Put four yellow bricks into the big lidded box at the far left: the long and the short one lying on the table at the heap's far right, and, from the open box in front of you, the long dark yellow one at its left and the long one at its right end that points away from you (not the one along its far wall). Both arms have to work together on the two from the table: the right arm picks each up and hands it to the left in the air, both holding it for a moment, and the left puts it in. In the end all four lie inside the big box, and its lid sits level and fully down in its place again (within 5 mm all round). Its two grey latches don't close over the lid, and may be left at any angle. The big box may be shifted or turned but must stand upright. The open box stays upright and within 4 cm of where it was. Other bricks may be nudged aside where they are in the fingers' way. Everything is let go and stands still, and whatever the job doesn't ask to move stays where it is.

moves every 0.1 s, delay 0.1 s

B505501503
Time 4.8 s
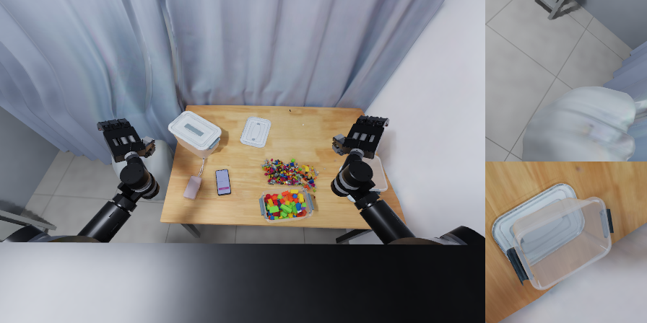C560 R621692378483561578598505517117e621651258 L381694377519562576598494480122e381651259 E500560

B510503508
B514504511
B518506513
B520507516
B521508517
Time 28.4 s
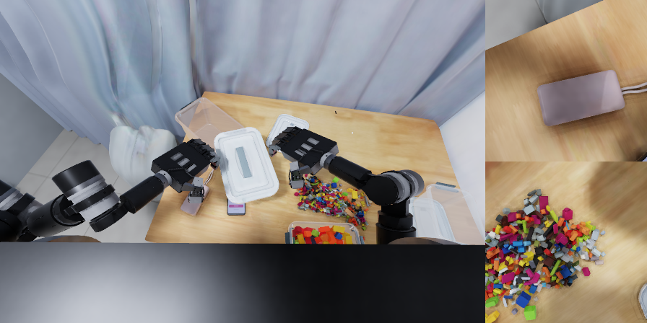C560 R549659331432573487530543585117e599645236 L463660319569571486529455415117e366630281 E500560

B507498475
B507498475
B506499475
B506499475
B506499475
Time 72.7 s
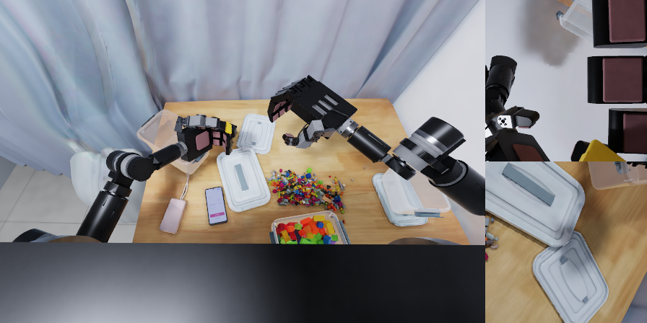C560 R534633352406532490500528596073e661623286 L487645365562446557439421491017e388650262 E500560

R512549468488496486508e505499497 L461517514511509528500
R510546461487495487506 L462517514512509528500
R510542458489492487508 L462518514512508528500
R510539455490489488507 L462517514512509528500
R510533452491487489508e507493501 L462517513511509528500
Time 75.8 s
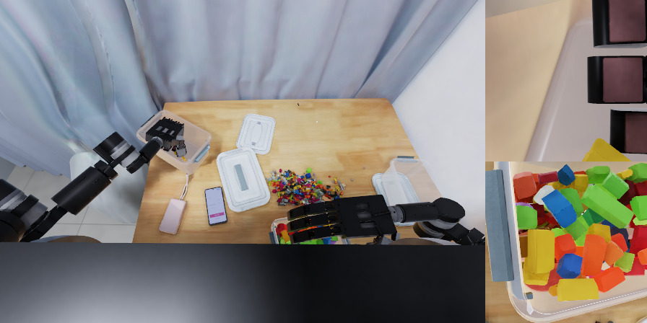C560 R574678279453543423432538563115e678629234 L421713388569571514558458431017e365638282 E500560

Re495504497 L500510499
Re495505496 L500505499
hold
L500500500500500501529
L500500500500500501529
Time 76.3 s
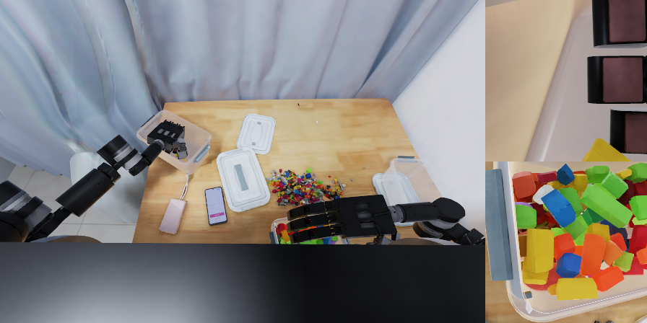C560 R574677279453543423432537563115e677630233 L422717387568572514559458431028e367639281 E500560

L500500500500500500507
hold
hold
hold
L500487500
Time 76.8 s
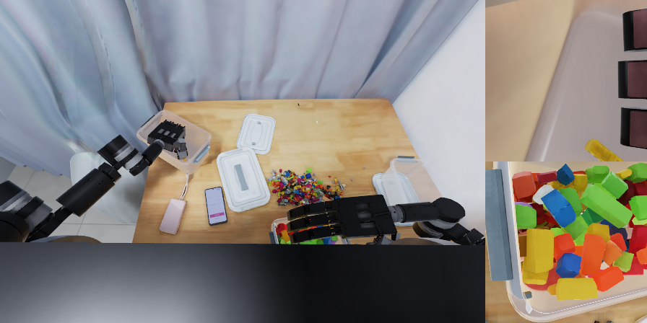C560 R574677279453543423432538563115e677630233 L422717387568572514559458431044e366639281 E500560

L500475500
L500464501
L499457501
L499455501
L500454501
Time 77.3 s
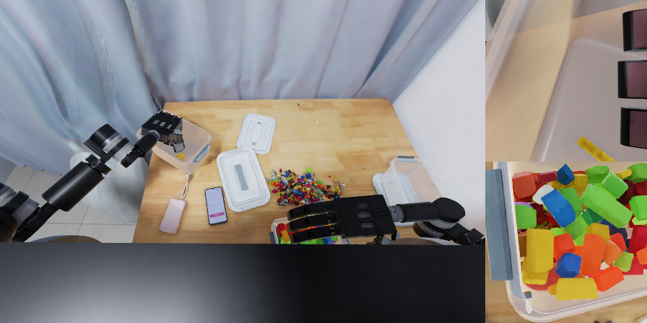C560 R574677279453543423432538563115e677630233 L422700387568572514559458431044e360635284 E500560

L500454501
Re496503498 L500454501e484479517
Re496503497 L500462502e485478517
L499469503
L500484501
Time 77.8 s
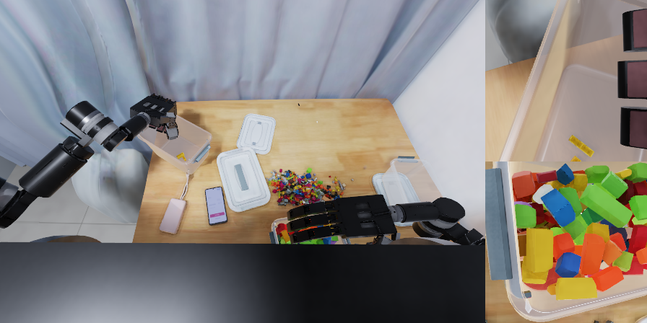C560 R574677279453543423432538563115e676631232 L422677387568572514559458431044e353626291 E500560

L500496500
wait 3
B497497496
B493493492
B490490489
B487487488
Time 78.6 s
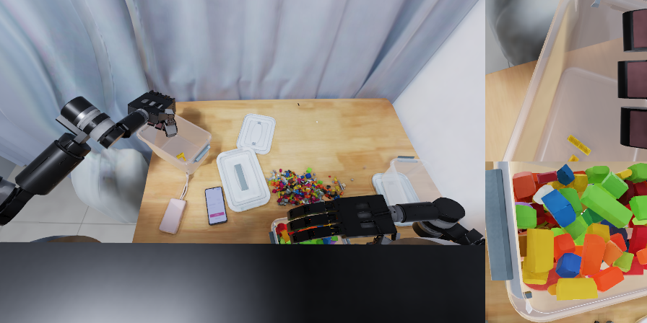C560 R575677279453543423432538563115e677631231 L422674387568572514559458431044e353625292 E500560

B486485486
B485485485
B485485485
B485485484
B485485484
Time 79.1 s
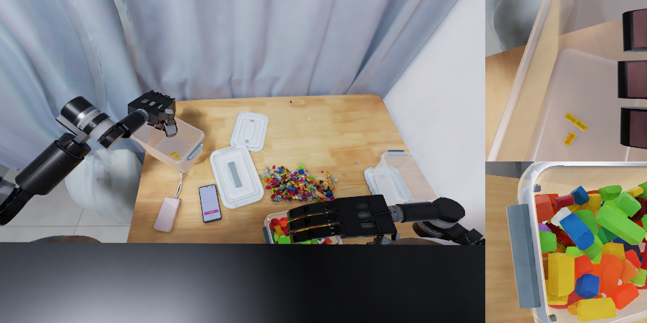C560 R575676278452543423432538563115e677630231 L423673388568572514558458430044e354624293 E500560

B485484484
B485484484
B485484485
B488488488
B491492492
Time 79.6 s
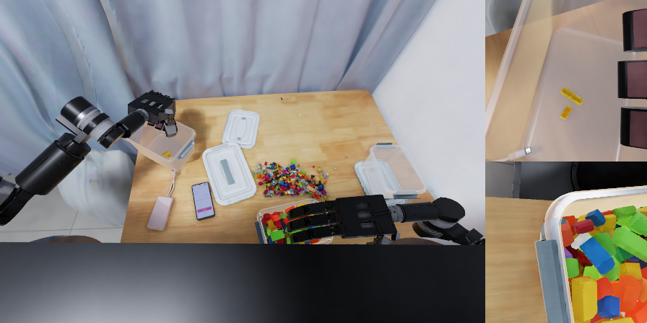C560 R580675276453543423432538563115e682629230 L427672384568572514559458431044e358623288 E500560

B494495495
hold
hold
hold
hold
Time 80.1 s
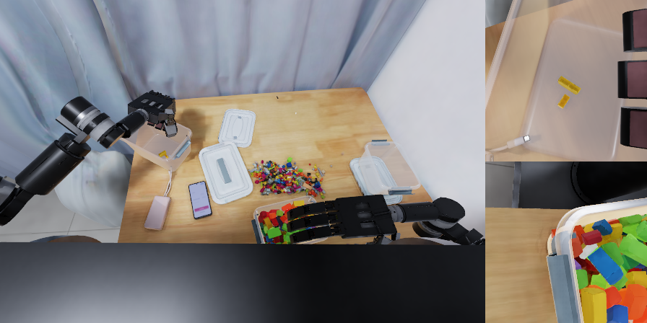C559 R574676280452543424432538564115e675629234 L422673390568572513558458430044e353624295 E500560

hold
R505502504498498498500 L515498506502501495505
R509502508497495495500 L530496511504501491505
R514502513497493493500 L542495514506501488508
R519502516496492492500 L553494517507502484508
R522500519495493490500 L557495515507503483509
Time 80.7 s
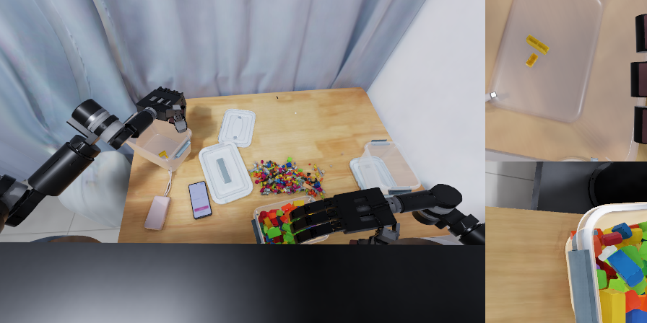C559 R579677284463542417431547555115e675629243 L438670396580558517549454426055e359627295 E500560

R523499520495493489500 L558495513507503483510
R524497520495493489500 L559497504505504484510
R525494520494495488500 L561499497503506484509
R524492520495496488500e490497529 L561500492502507484509
R524490519495497489500e488498526 L560500487502507485509
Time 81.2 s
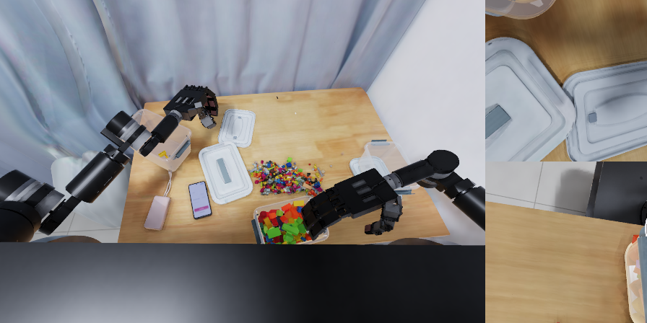C559 R593675293482537409438568539115e674625262 L471667399595527514526449418075e378635292 E500559

R521489517495498490500 L559502480501508486508
R520489516496498490500 L557503475499508486507
R516491513497499492500 L553504470497509487507
R512493510497499494500e490501513 L551505464497510488507
R506496505498499497500e489505506 L549505462497510489508
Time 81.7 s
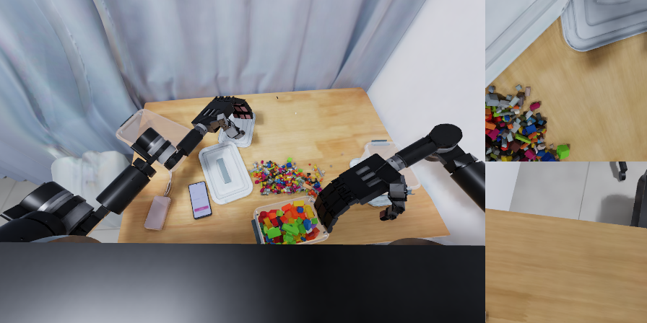C559 R605670301493530405452582529115e670622274 L505668383600497495494445417092e396640285 E500559

R499499502 L549505461496510489507
L546503459496511490506
L544503456495511491506
L539501453494511491507
L536499449493511491506
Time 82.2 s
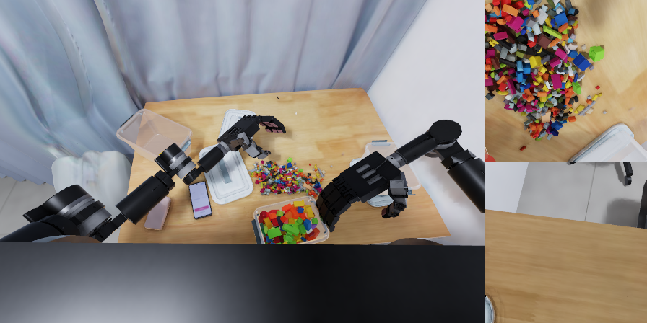C559 R605669301493530405452582529115e668623275 L527669362595478478469441425106e406640282 E500559

L534500448493512493505
L534500447493512493505
Re496504498 L533499449494511492506e522501488
Re496505498 L532499450494511492505e527499486
L527500459495509494500
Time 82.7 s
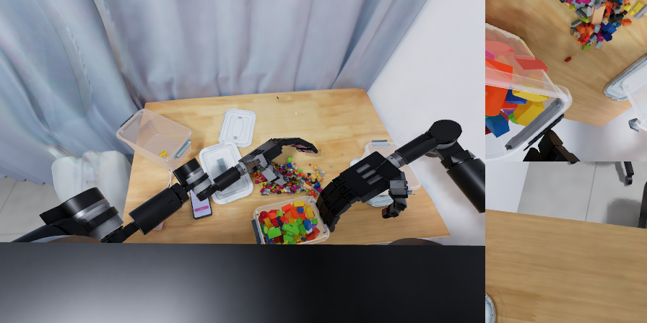C559 R605669301493530405452582529115e667624275 L546669332583459462444439444118e413640278 E500559

L521500468496507496500
L511500484498503498500
L503500497
hold
hold
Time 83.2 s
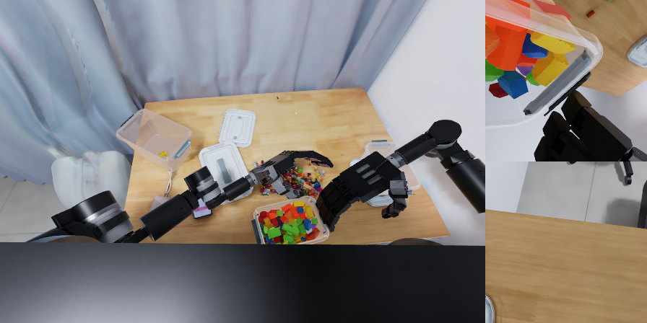C559 R605669301493530405452582529115e667624275 L553669322578453458437439451118e420639275 E500559

hold
R499500500
R498501500
R498501500
R498501500
R498501501
R498501501
R498501501
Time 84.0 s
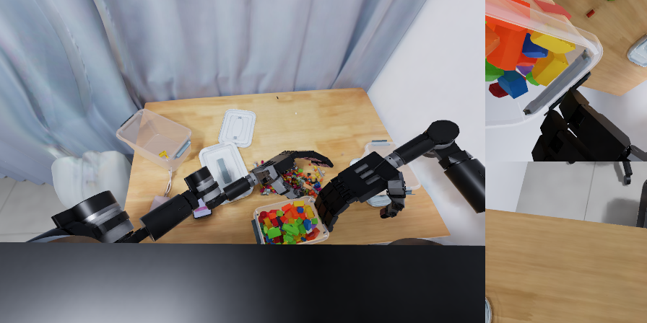C559 R604670301493529405451582529115e666625275 L553669322578453458437439451118e420639275 E500559

R498501501
R498501500
R498501500
R499501501
R499502501
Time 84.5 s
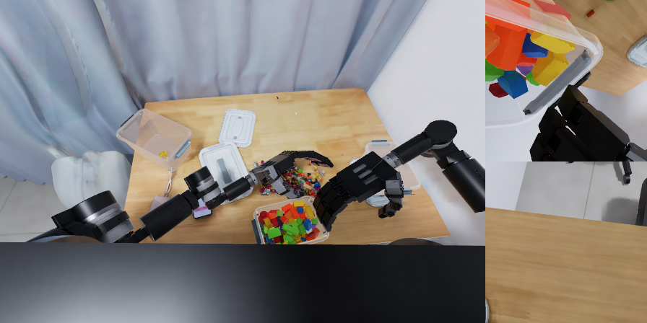C559 R603670302493530405451582529115e665625276 L553669322578453458437439451118e420639275 E500559

R498502500
R498502500
R499502500e495505498
R499501500e495505498
R499502500
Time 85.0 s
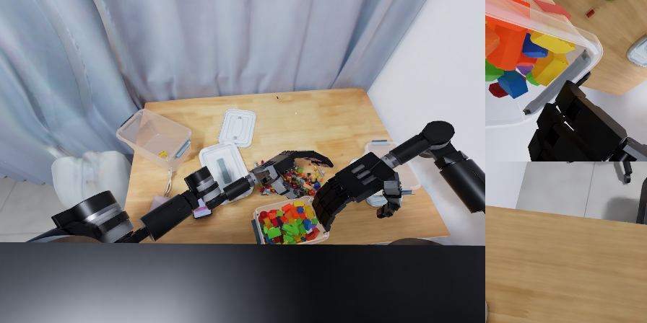C559 R602671302493530405452582529115e664626276 L553669322578453458437439451118e420639275 E500559

R500502500
R500502500
R500503500
R500502500
R500502500
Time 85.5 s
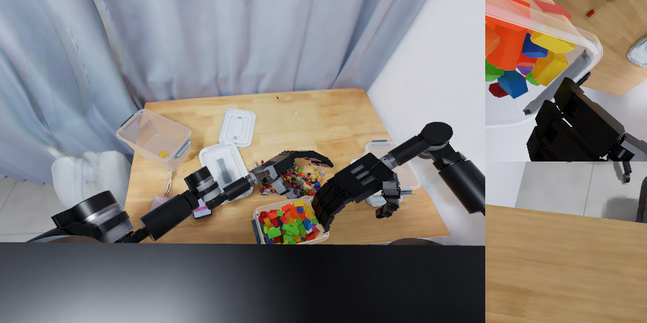C559 R602672302493530405451582529115e663627275 L553669322578453458437439451118e420639275 E500559

R500503500
R500502500
R500502500
R500502500
hold
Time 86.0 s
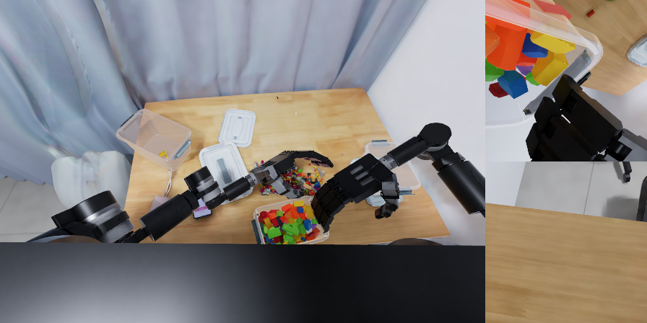C559 R602674302493530405451582529115e663627275 L553669322578453458437439451118e419640275 E500559

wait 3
L489500495500502501500
L479499489501504502500
L469499485502505504500
L462498481502506504500
L459499480502507504500
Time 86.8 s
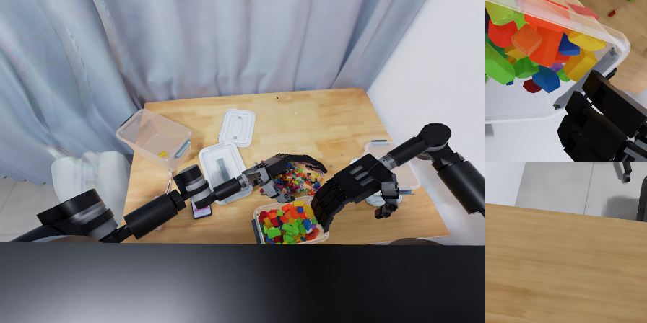C559 R602674302493530405451582529115e663627275 L543667316576456452436438455118e405642278 E500559

L459499481502507505500
L467500477503509506500e459490519
L476500474503511507500e471491513
L486502470504512508500
L493504465506515510500
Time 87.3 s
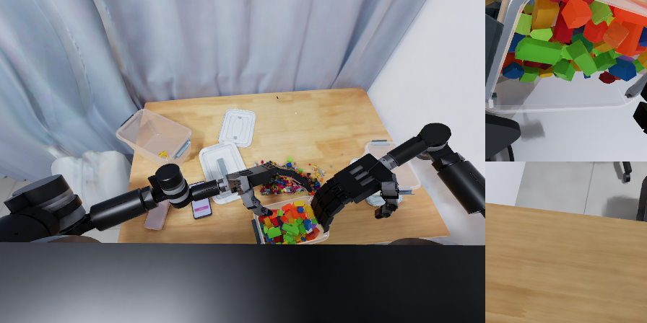C559 R602674302493530405451582529115e663627275 L526667303571465439435432464118e384640286 E500559

R499498499e502504500 L499506466505514511500e512514486
Re503507500 L503509469505514511500e517517488
R501502501 L508510477503511510500e523509493
L512509490501506506500
L510508494499504504500
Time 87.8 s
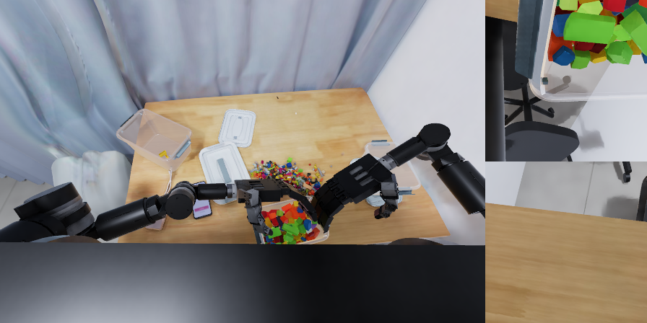C559 R602674302493529405452582529115e663627275 L527671289560478423440424475118e390643282 E500559

L509507496500503503500e519504492
L505504498e513505489
L502499499
hold
hold
